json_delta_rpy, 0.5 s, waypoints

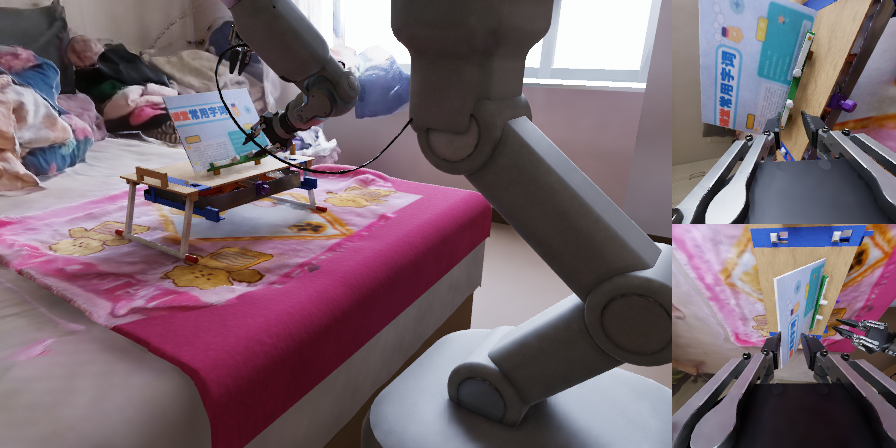R 621 15 385, 7 40 -92, -100 -3 -9, 30. L 474 116 217, 87 2 -50, -46 -35 -82, 27. Camera -461 948 466, 59 -73 -33, -78 -63 0

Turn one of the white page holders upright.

{"right": {"position": {"x": -7.2, "y": -18.1, "z": 5.8}, "rotation": {"roll": -0.1, "pitch": -1.6, "yaw": 0.2}, "grip": 0.31}, "left": {"position": {"x": -0.1, "y": 0.0, "z": -0.1}, "rotation": {"roll": -0.1, "pitch": 0.0, "yaw": 0.1}, "grip": 0.28}}
